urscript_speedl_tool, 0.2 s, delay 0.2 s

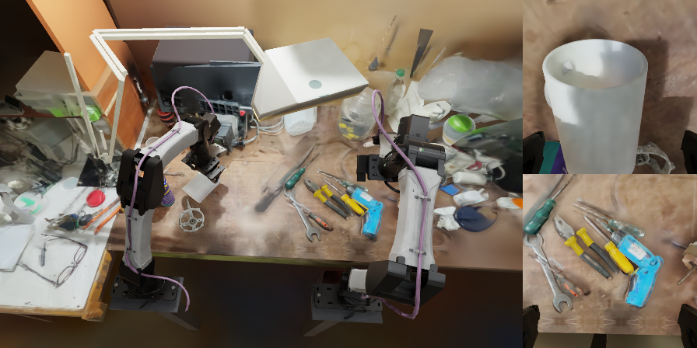R 324 673 451, 1 89 45, 100 1 -3, 90. L -194 881 578, -1 100 -4, 81 -1 -59, 90. Camera 986, 1 84 55, 100 -1 0

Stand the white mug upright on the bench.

speedl(in_tool([0.000, 0.000, 0.000, 0.00, 0.00, 0.00]), a=5) # right
rq_move(0) # right
speedl(in_tool([0.002, -0.001, -0.002, 0.00, 0.00, 0.00]), a=5) # left
rq_move(0) # left
